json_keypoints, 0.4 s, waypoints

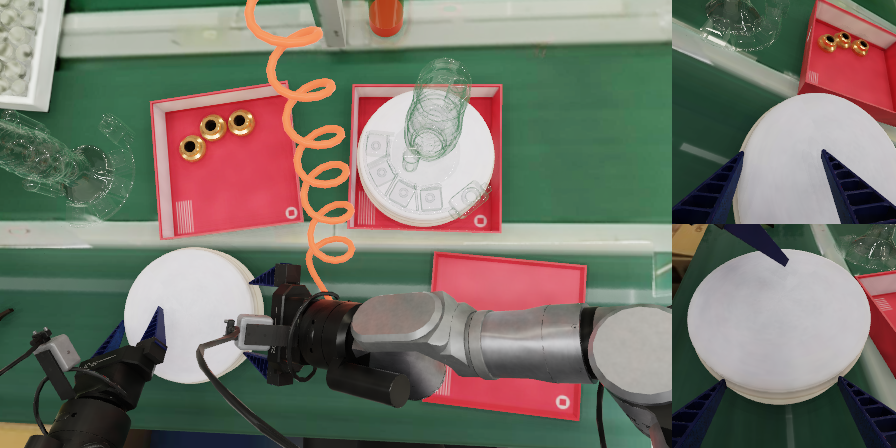R 254 215 57, 4 81 -58, 100 -4 1, 103. L 250 379 84, 76 5 -64, 32 -90 31, 73. Camera 306 7 852, 12 10 -99, 2 -99 -10
{"right": {"points": [249.2, 117.6, 126.7, 192.1, 217.9, 56.7, 315.4, 212.9, 57.7]}, "left": {"points": [157.9, 373.8, 161.3, 264.3, 338.0, 98.5, 234.8, 421.0, 69.6]}}

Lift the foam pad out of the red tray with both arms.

{"right": {"points": [247.2, 104.9, 129.0, 189.7, 205.4, 59.7, 313.0, 200.9, 60.7]}, "left": {"points": [159.1, 368.4, 159.9, 270.1, 317.3, 102.9, 231.6, 427.4, 62.6]}}
